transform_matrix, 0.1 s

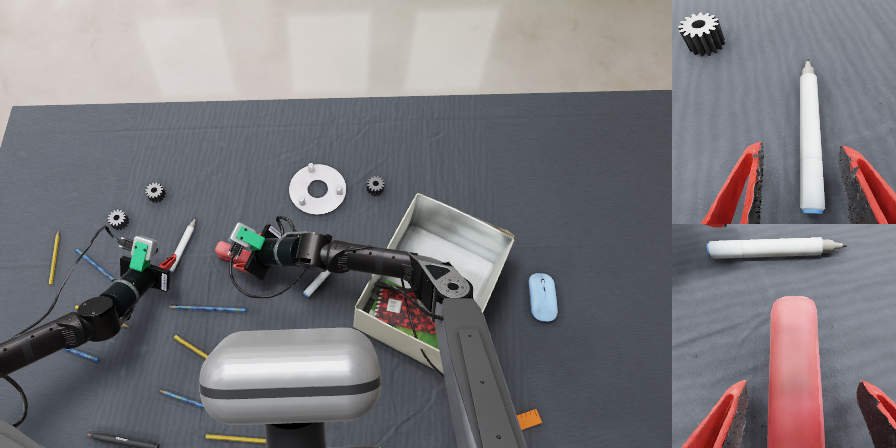R 513 137 47, 32 69 -65, 91 -41 1, 59. L 514 316 54, 76 -30 -57, -36 -93 0, 39. Camera 27 -46 1208, 43 -2 -90, -5 -100 0
right matrix: 0.256 0.913 0.317 0.513 0.594 -0.407 0.693 0.137 0.763 0.011 -0.647 0.047; gripper: 0.059
left matrix: 0.536 -0.363 0.762 0.514 -0.208 -0.932 -0.297 0.316 0.818 0.000 -0.575 0.054; gripper: 0.039

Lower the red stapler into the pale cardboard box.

right matrix: 0.253 0.915 0.314 0.511 0.594 -0.403 0.696 0.139 0.764 0.010 -0.646 0.031; gripper: 0.058
left matrix: 0.534 -0.363 0.764 0.514 -0.209 -0.932 -0.297 0.316 0.819 -0.001 -0.574 0.054
